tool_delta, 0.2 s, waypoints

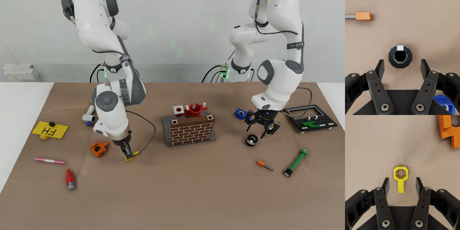R -197 816 415, -1 100 0, -48 -1 87, 53. L 387 803 505, -15 97 -21, -84 -1 54, 65. Camera 876, 1 80 60, 100 -1 0

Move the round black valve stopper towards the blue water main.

R500500500500500500499 L496498498501500500501
